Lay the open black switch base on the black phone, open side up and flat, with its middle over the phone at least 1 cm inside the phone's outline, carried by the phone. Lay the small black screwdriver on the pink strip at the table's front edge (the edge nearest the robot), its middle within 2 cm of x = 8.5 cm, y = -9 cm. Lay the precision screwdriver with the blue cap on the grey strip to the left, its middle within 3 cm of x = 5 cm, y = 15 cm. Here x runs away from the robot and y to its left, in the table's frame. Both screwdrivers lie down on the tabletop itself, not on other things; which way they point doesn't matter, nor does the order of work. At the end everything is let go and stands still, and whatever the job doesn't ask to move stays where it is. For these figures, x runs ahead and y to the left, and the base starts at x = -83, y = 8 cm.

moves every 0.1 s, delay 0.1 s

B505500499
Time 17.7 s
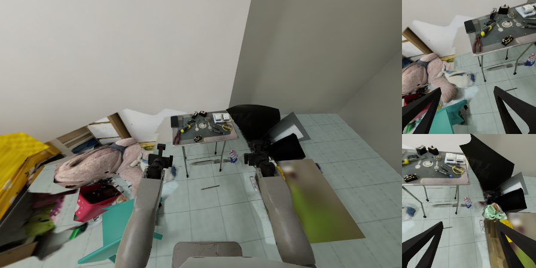C550 R585683360506560580599488502089e578653208 L444685357491563577598518497089e450653207 E500549

R498502500 B510501498
R497503499 L502501501 B515501497
R498502499 L502501501 B518502497
R498502499 B520502497
B520503497
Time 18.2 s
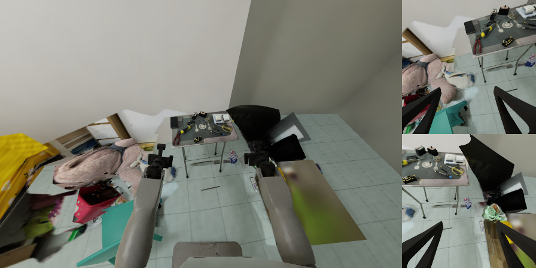C551 R583686358505560580599488503089e578656206 L442688354490563577598518498089e449656203 E500549

B520503497
B520503496
B520503496
B520503496
B520503497
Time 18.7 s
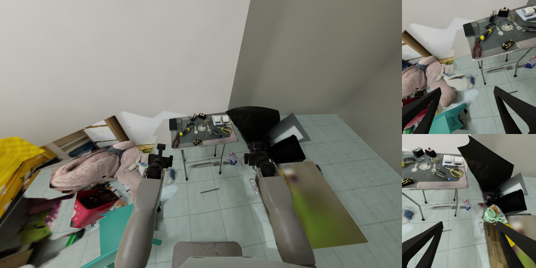C550 R584685363506560580599488502089e577655211 L443686361491563577598518497089e449654210 E500549

B520503497
B520503497
B520503497
B519503496
B519503496
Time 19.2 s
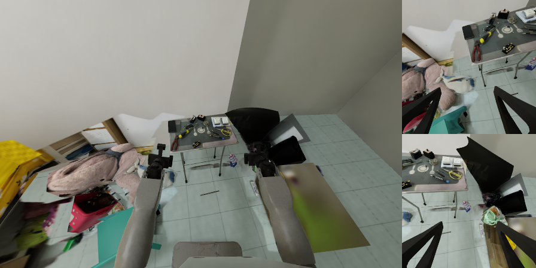C550 R583683363505560580599488503089e578654211 L442685359490563577598518498089e450653209 E500549

B519503496
B520503497
B520503497
B520503497
B520503497
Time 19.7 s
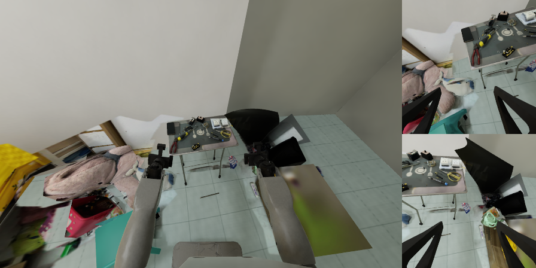C550 R582683365507560580599488501089e574653213 L441684364491563577598518497089e446653213 E500549

B520503496
B520503496
B520503496
B520503497
B520503497
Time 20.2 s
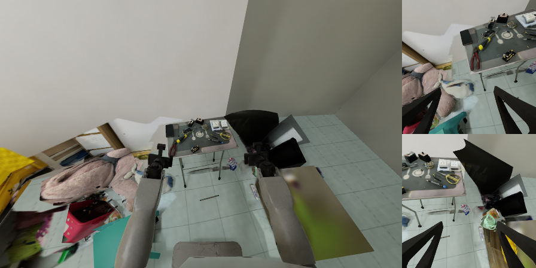C550 R583684362505560580599488503089e578654210 L442686358490563577598518499089e450654208 E500549

B519503497
B519503496
B519503496
B520503496
B520503497
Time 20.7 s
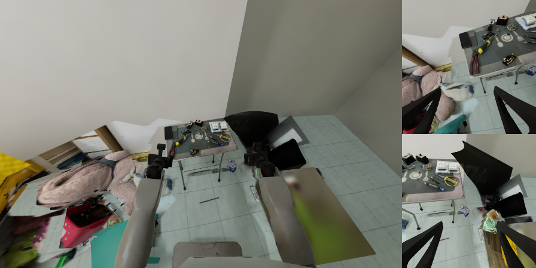C550 R581681365506560580599488502089e575651213 L440682363491563577598518498089e446650212 E500549

B520503497
B520503497
B520503497
B520503497
B520503496
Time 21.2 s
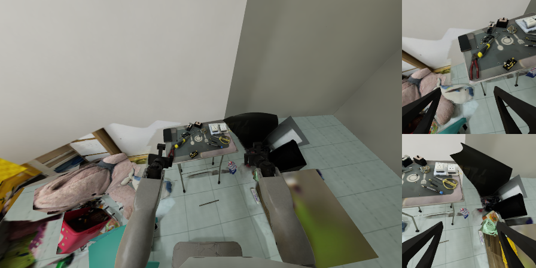C550 R583684362506560580599488502089e577654210 L442685359490563577598518498089e449654208 E500549

B520503496
B519503496
B519503497
B519503497
B520503497
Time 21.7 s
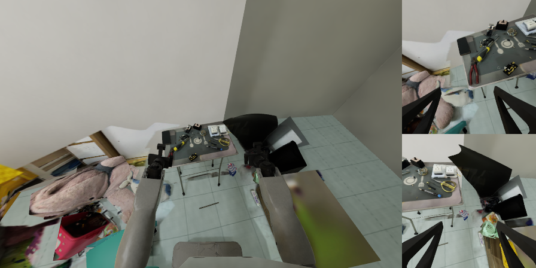C550 R582684364506560580599488502089e576654213 L440685361490563577598518498089e447654211 E500549

B520503497
B520503496
B520503496
B520503496
B520503497
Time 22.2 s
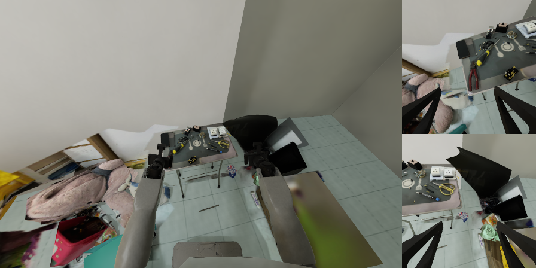C549 R585682363505560580599488503089e580652211 L444683359490563577598518499089e452652209 E500549

B519503497
B519504497
B519504496
B520504496
B520503496
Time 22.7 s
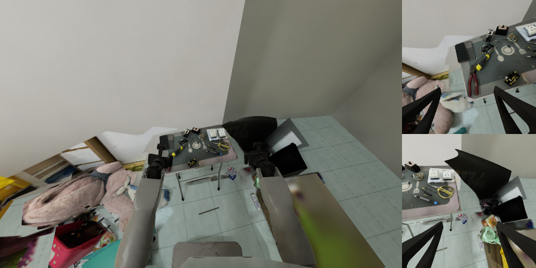C551 R582683362505560580599488503089e578653210 L441684357489563577598518499089e449653207 E500549

B520503497
B520503497
B520503497
B520503497
B520503496
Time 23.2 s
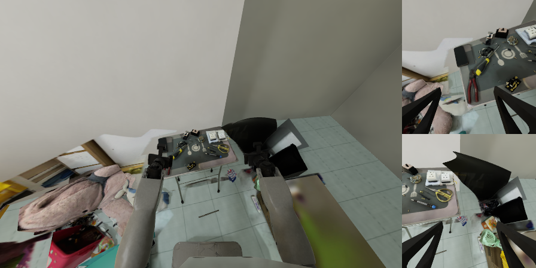C550 R584688363506560580599488502089e577658211 L443690361491563577598518497089e449658210 E500549

B519503496
B519503496
B519503497
B519503497
B520503497
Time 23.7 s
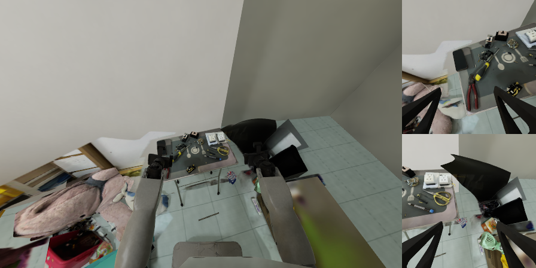C550 R580683363505560580599488503089e575653211 L439684359490563577598518499089e447652208 E500549

B520503497
B520503496
B520503496
B520502497
B520502497
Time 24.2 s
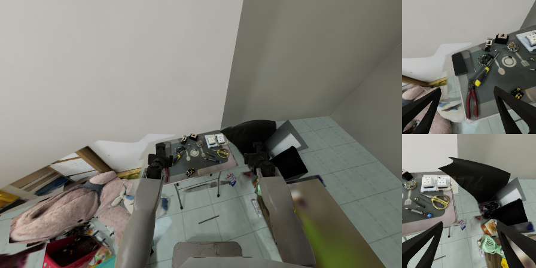C549 R579679367506560580599488502089e572649215 L438680364491563577598518498089e444648214 E500549

B520502497
B520502496
B519502496
B519502496
B519502497
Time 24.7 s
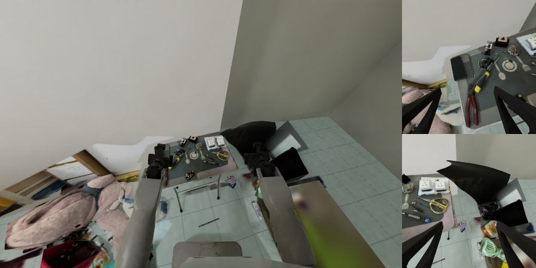C550 R585683363505560580599488503089e579653211 L444684359490563577598518498089e451652209 E500549

B520502497
B520502497
B520502496
B520501496
B520501496
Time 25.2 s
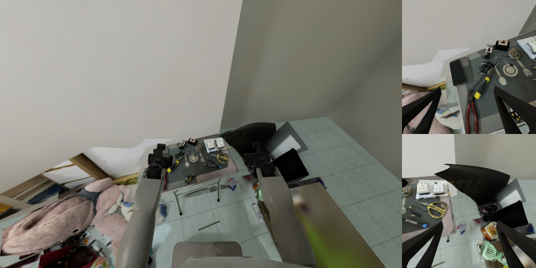C549 R578682366505560580599488503089e573652214 L437683362490563577598518499089e445652211 E500549

B520501497
B520501497
B520501497
B520501496
B520501496
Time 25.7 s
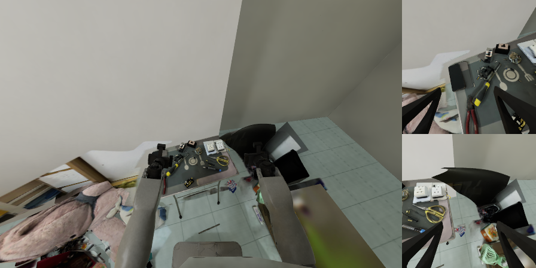C550 R582687365505560580599488503089e577657213 L440688360490563577598518499089e449656210 E500549

B520500496
B515500498
B510499499
B505499500
hold
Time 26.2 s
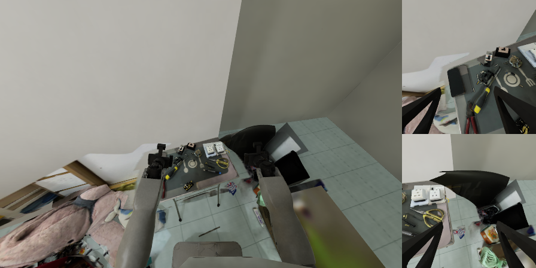C549 R583677370505560580599488504089e579647217 L442678364489563577598518499089e451646214 E500549

hold
hold
L504504496499502500500
L508509493498503500500
L516517488496507500495
L520524483494509500495
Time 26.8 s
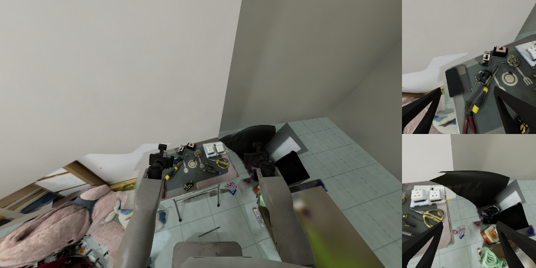C550 R587683359505560580599488503089e582653207 L448685354493564577598517495088e453652204 E500549

L512520486495507501500
L510519486495507501500
L516521485494510501500
L515521485494510501500
L515521485494510501492
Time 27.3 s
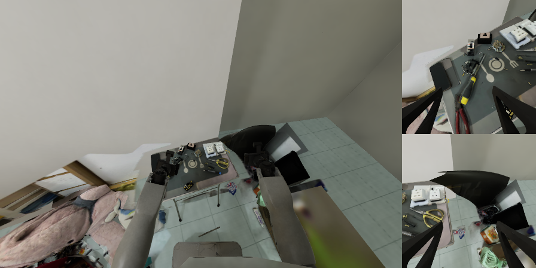C550 R587683359505560580599488503089e582653207 L459695347505570571596515478084e447651201 E500549

L516523483493512501492
L511519486494509501495
L510520486494509501500
L514521486493511501500
L513518488494510501500
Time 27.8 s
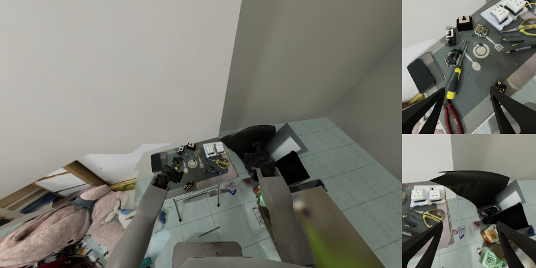C550 R587683359505560580599488503089e582653207 L468706339517578561591512460076e440650200 E500549

L510517490495509501492
L513519488494511501492
L512518489495509501500
L512519489495509501496
L514521489495510500495
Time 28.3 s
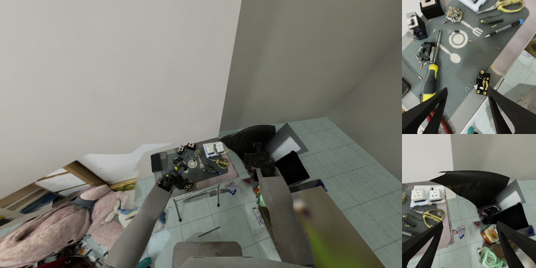C550 R587683359505560580599488503089e582653207 L476716332527584548582506443067e434648204 E500549

L515521489495510500500
L508519493496507501500
L505516496497505501500
L504513498498504500500
L503511497499504500500
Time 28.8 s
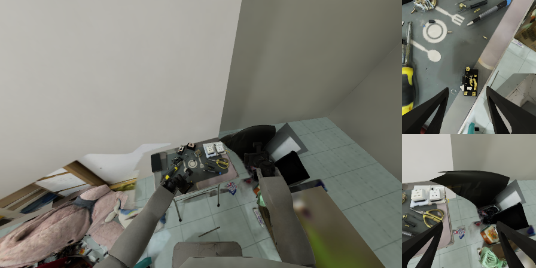C550 R587683359505560580599488503089e582653207 L483726327532587537574501433063e432648208 E500549

L502510497499504500500
L501507498
L499506501
L499506502
L500508500
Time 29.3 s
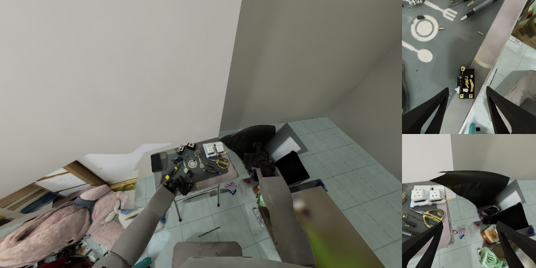C550 R587683359505560580599488503089e582653207 L484730326534587534571500430063e432648210 E500549

L501508500499501500500
L502506500
L501502502
L501499502
hold
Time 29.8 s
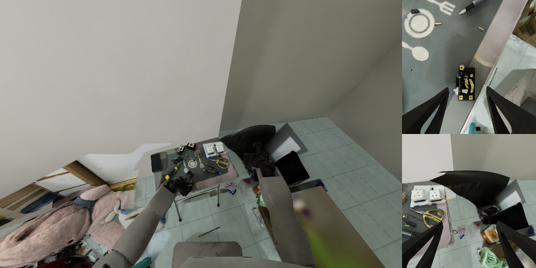C550 R587683359505560580599488503089e582653207 L484733326534588533571499429063e433648211 E500549

hold
L502502503
L503505504
L503509505501500501500
L504511505
L504513502
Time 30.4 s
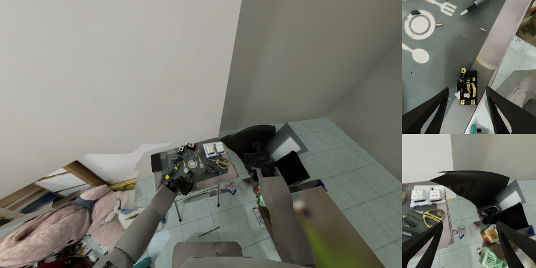C550 R587683359505560580599488503089e582653207 L485735328534588534571500429063e434648213 E500549

L502513502
L500512501
L499510500
L500505500500501500474
L500502500500501500474
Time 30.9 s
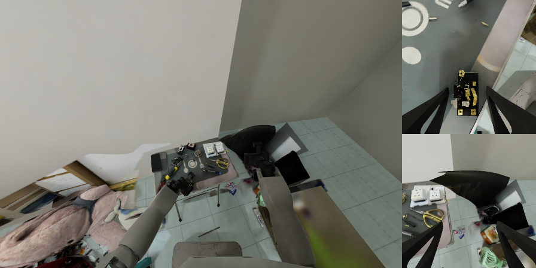C550 R587683359505560580599488503089e582653207 L486740328534588534570500429057e437649215 E500549

L500500501500500500486
hold
hold
hold
L499501500500500500464
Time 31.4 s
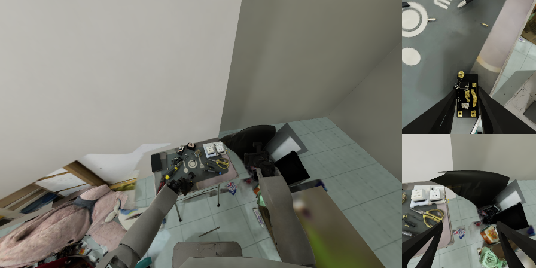C550 R587683359505560580599488503089e582653207 L486740328534588534570500429036e437649215 E500549

L500501500500500500464
L500501500500500500468
L499501499500500500468
L500500500500500500468
L500496499
L500492500
L500483500
L500475501
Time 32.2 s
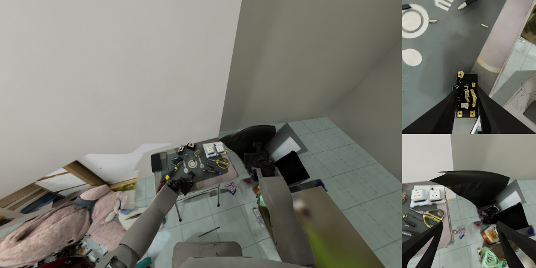C550 R587683359505560580599488503089e582653207 L486738329534588534570501429033e436649215 E500549

L500472501
L499472500
L500478500
L500484499
L500492499
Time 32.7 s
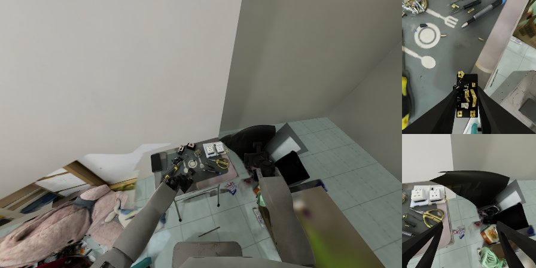C550 R587683359505560580599488503089e582653207 L486727329534588535570501428033e432648213 E500549

L500496499
hold
hold
L494499505500498500490
L488499509500496500490
L479500517500493500490
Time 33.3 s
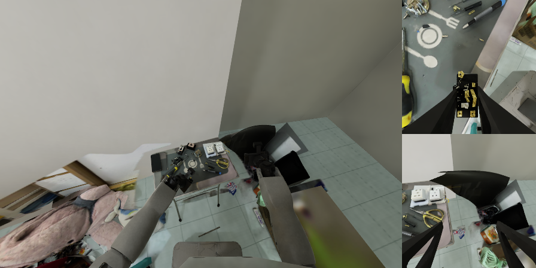C550 R587683359505560580599488503089e582653207 L485725330534587535571501429033e432647212 E500549

L473501521500491500490
L478501518500493500490
L480499520500492500490
L477500521500490500490
L474501523500489500490
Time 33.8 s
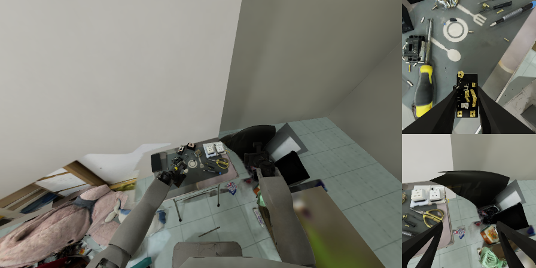C550 R587683359505560580599488503089e582653207 L472725338528588539580501440033e433648215 E500549

L473500523500489500490
L473500523500488500490
L475500523500488499490
L476501523500488499490
L475500524500488500490
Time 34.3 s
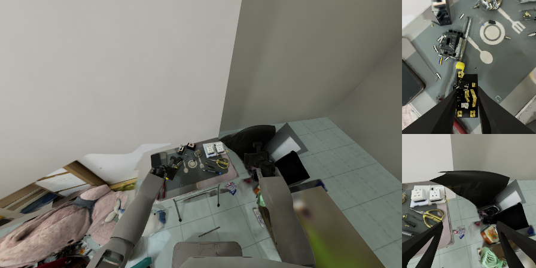C550 R587683359505560580599488503089e582653207 L457725349520588544591501458033e437648221 E500549

L475499524500488500490
L476499524500488499490
L475500524500488499490
L476500523500488500490
L476499524500488500490
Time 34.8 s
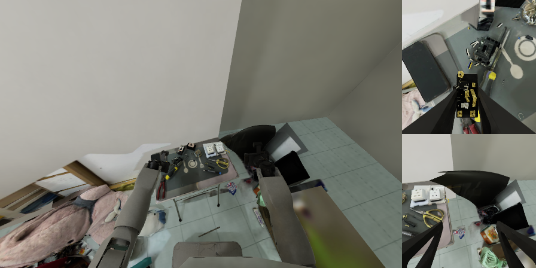C550 R587683359505560580599488503089e582653207 L442725359510588547598501478033e441648230 E500549

L476499525500489499490
L476499525500489499490
L474501525500489500490
L475503526501490500490
L478504525501491499490
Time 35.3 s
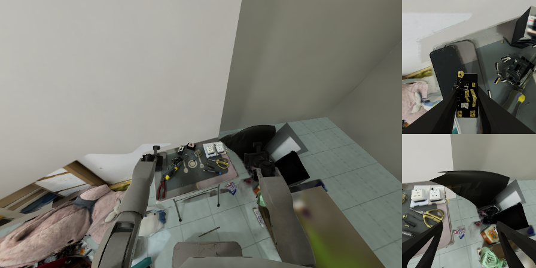C550 R587683359505560580599488503089e582653207 L427726370500588548600501498033e445645242 E500549

L488502516500495499490
L493507511500497500490
L495513509501497500490
L495519505500496500490
L497514506
